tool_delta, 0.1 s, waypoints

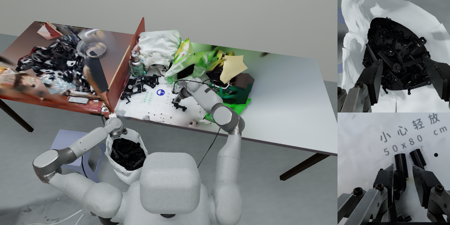R 65 1126 862, -31 89 33, 53 -12 84, 26. L -307 1230 639, -8 96 28, 96 0 26, 49. Camera 1173, 1 83 56, 100 -2 0

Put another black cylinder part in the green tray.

R502498527500500500501 L500500500500501500501
